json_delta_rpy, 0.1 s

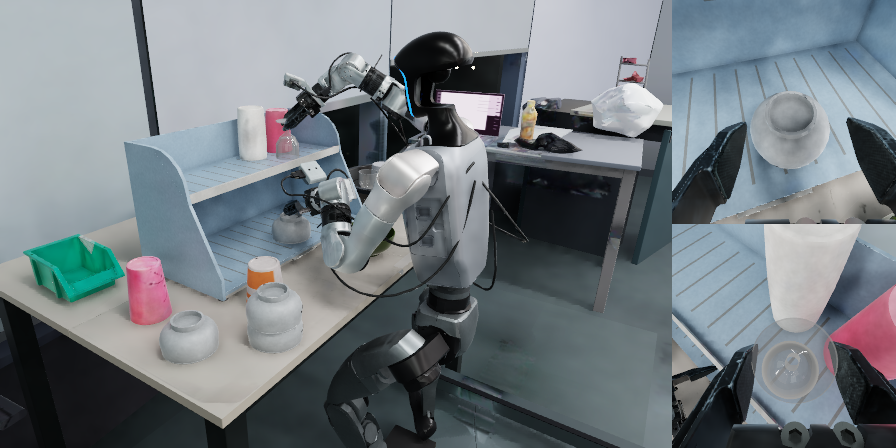R 434 -71 290, 59 49 -64, 64 -77 1, 52. L 337 7 113, 85 -29 -45, -32 -95 0, 74. Camera -343 922 528, 49 -78 -37, -85 -53 0

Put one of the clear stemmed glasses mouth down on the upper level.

{"right": {"grip": 0.42}, "left": {"grip": 0.88}}
